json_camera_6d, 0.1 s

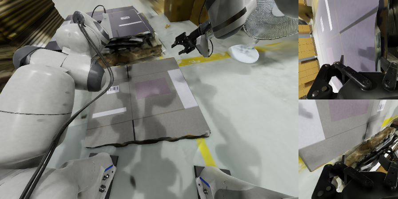R 181 -340 582, -66 12 74, -75 -15 -64, 88. L -371 -570 745, 0 -44 90, 5 90 43, 87. Camera 605, -5 -50 -86
{"right": {"position": [0.181, -0.340, 0.582], "rotation": [-0.033, 0.981, -0.190, -0.752, -0.150, -0.642], "gripper": 0.088}, "left": {"position": [-0.371, -0.570, 0.745], "rotation": [0.999, -0.040, -0.022, 0.045, 0.899, 0.435], "gripper": 0.087}}

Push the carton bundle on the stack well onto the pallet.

{"right": {"position": [0.181, -0.340, 0.582], "rotation": [-0.033, 0.981, -0.190, -0.752, -0.150, -0.642], "gripper": 0.088}, "left": {"position": [-0.382, -0.558, 0.732], "rotation": [0.999, -0.046, -0.029, 0.054, 0.892, 0.449], "gripper": 0.087}}
